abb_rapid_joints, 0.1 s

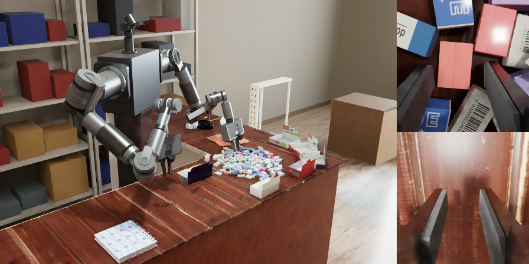R joints 149 -81 -142 -117 62 134 115, 257 -190 73, 12 -7 -99, -51 -86 0, 20. L joints -106 -73 141 -123 -13 104 -42, 448 285 18, 29 -9 -95, -27 -96 1, 31. Camera 934 -1681 858, -32 88 -34, 94 34 0
T_ROB_R: MoveAbsJ [149.1,-81.4,-141.6,-116.8,62.3,134.2,115.2], vmax, fine, tool0;
T_ROB_R: g_MoveTo 20.2;
T_ROB_L: MoveAbsJ [-105.8,-72.5,141.1,-122.9,-13.3,103.8,-42.2], vmax, fine, tool0;
T_ROB_L: g_MoveTo 31.5;

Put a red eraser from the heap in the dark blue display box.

T_ROB_R: g_MoveTo 18.4;
T_ROB_L: MoveAbsJ [-106.4,-72.4,140.6,-122.4,-14.8,104.2,-41.6], vmax, fine, tool0;
T_ROB_L: g_MoveTo 31.7;
